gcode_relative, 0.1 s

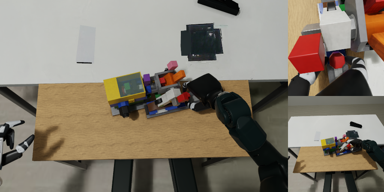R 468 -92 66, -1 39 -92, 99 11 3, 29, tips 7 73 188, 24 121 186, 7 87 132, -14 98 127, -34 112 121. L 324 350 229, 56 -83 0, 70 47 54, 37, tips 10 98 185, 0 140 196, 15 94 146, 37 102 140, 57 114 131. Camera 180 39 1017, 29 0 -96, 1 -100 0

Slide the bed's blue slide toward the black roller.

T1 G91 G1 X-0.1 Y1.3 Z-0.2 A-0.4 B1.4 C0.2 S0.6
T2 G91 G1 X0.0 Y0.0 Z0.0 A0.0 B0.0 C0.0 S42.1
